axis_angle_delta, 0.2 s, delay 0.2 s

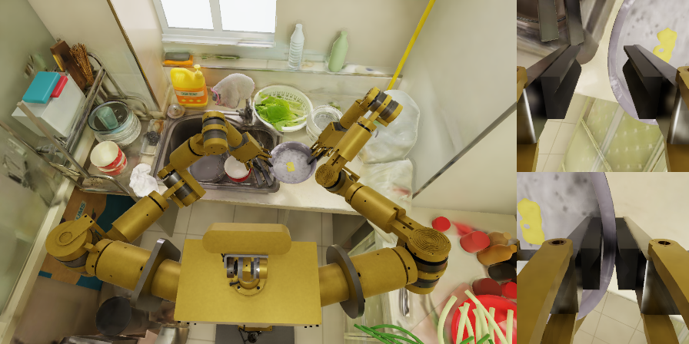R 456 -222 331, -4 32 -95, 17 -93 -32, 8. L 408 -32 363, 13 -39 -91, 33 -85 41, 33. Camera -154 -27 1359, 47 2 -88, 3 -100 -1

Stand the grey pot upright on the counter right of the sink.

right position: 1.4 -1.8 2.4; rotation: 0.99 0.09 0.07 0.8; gripper: 0.0
left position: 3.0 10.3 -0.3; rotation: 0.62 0.15 0.77 6.7; gripper: 3.4
